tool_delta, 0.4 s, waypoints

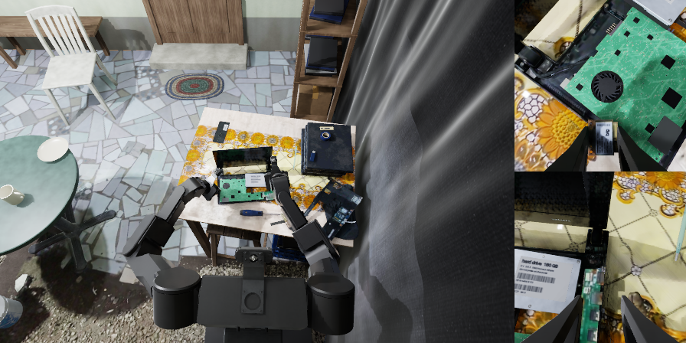R 59 1194 673, -9 77 63, 98 -3 18, 34. L -205 1231 631, 42 83 36, 66 -1 -75, 25. Camera 1265, -1 86 51, 100 2 0

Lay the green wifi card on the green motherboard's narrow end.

R532517486515516491466 L548551504486503522494
